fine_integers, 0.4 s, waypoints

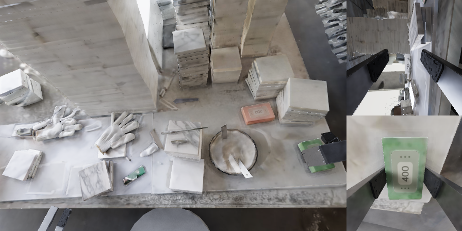R 461 -491 26, 13 4 -99, 34 -94 0, 58. L 178 264 75, 99 -9 -7, -7 0 -100, 59. Camera 248 -172 696, 41 20 -89, 16 -98 -15
46067,-49084,2554,-30689,-5311,-2129,5792,17778,26443,7461,-12141,13288,-12432,5943

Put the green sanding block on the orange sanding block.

47649,-44352,6857,-29816,-8465,-1818,1774,17749,26221,7455,-12157,13321,-12397,5988
